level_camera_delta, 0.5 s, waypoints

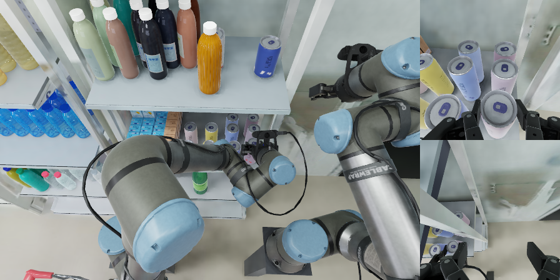R 362 557 501, 1 87 49, 100 2 -5, 88. L 183 840 508, -8 68 73, 100 1 10, 55. Camera 983, 1 85 53, 100 -1 0

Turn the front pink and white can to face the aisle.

L500507500504450501515
